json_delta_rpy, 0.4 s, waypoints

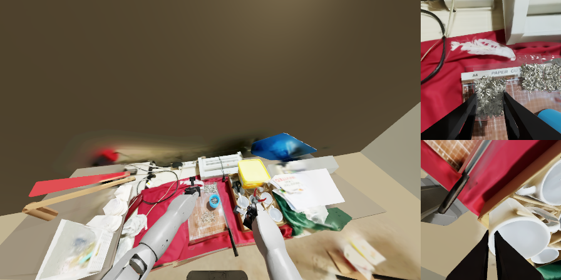R 369 -176 142, -2 -1 -100, 84 -54 -1, 9. L 591 179 110, 52 4 -85, 9 -100 1, 40. Base. Camera 154 59 1031, 74 0 -67, 0 -100 0

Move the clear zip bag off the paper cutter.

{"right": {"position": {"x": 1.8, "y": 14.9, "z": 66.4}, "rotation": {"roll": 1.0, "pitch": -0.4, "yaw": 8.5}, "grip": 0.00}, "left": {"position": {"x": -47.6, "y": 92.5, "z": -0.1}, "rotation": {"roll": 0.4, "pitch": -1.7, "yaw": 0.2}, "grip": 0.00}, "base": {"forward": -0.1, "left": 0.0, "turn_left": 0.0}}
